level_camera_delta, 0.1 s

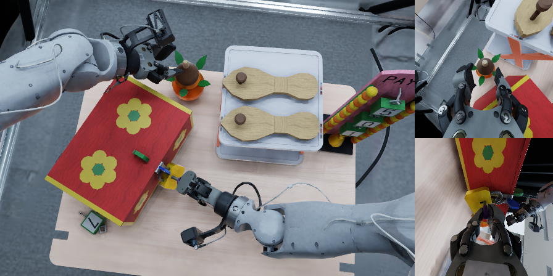R -61 839 97, -82 33 47, -27 -94 19, 9. L -81 746 372, 70 64 31, 40 0 -92, 43. Camera 943, 0 97 24, 100 0 0

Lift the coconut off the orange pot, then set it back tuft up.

R500496502494503505491 L500500500500500500501
